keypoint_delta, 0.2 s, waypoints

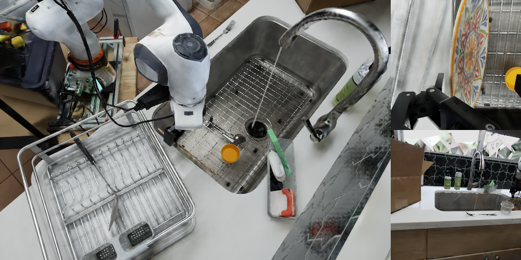R -35 695 336, -7 99 -8, 67 11 74, 88. Camera 976, 0 89 46, 100 0 0

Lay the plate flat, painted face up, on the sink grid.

R499514490528505528480495479
